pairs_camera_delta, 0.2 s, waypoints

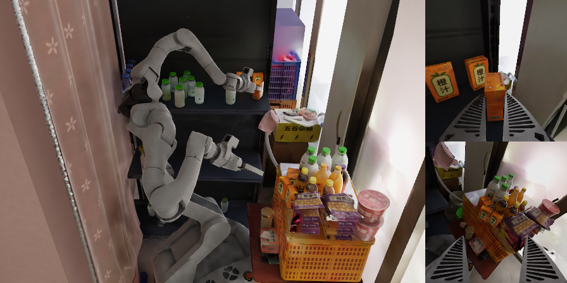R 167 129 1653, 67 36 65, 66 12 -74, 119. L 263 -322 2238, 50 -2 87, 83 31 -46, 37. Camera 1661, 0 -83 -56

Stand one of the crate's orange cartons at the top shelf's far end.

L: position x=+1 y=-2 z=-1 rotation rx=+0.2 ry=+0.2 rz=-0.1 grip=-37
